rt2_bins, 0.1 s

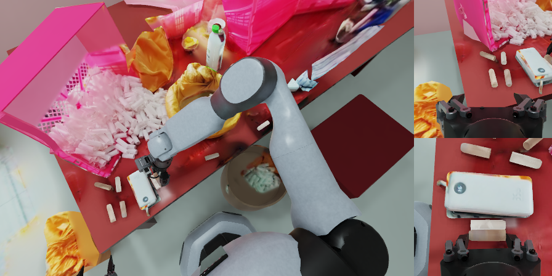R 440 35 21, 1 31 -95, 100 -3 0, 64. L 291 329 132, 76 -22 -61, -28 -96 0, 90. Camera 173 -32 907, 31 -23 -92, -59 -81 0

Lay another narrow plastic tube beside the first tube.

0 128 128 127 128 128 128 100 128 128 128 128 128 128 0
